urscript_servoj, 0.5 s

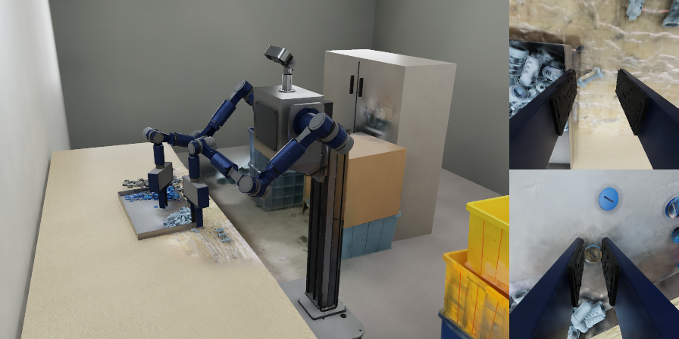R joints -47 93 74 -67 10 109 52, 548 -195 29, -1 0 -100, -58 -82 1, 16. L joints -131 -106 154 -75 -31 106 102, 464 59 48, -1 0 -100, -14 99 0, 39. Torso joints 670. Base. Head 0 54. Camera 858 1643 857, -35 -87 -34, -93 37 0
servoj([-0.8290, 1.6181, 1.2880, -1.1692, 0.1716, 1.9071, 0.9129]) # right
rq_move(208) # right
servoj([-2.2796, -1.8519, 2.6868, -1.3113, -0.5412, 1.8520, 1.7745]) # left
rq_move(139) # left
set_torso([0.670])
set_base([0.000, 0.000, 0.0000])
set_head([-0.0001, 0.9411])

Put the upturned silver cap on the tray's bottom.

rq_move(221) # right
servoj([-2.2719, -1.8181, 2.7182, -1.3293, -0.5595, 1.8232, 2.4488]) # left
rq_move(136) # left
set_base([0.000, 0.000, 0.0002])
set_head([-0.0001, 0.9389])
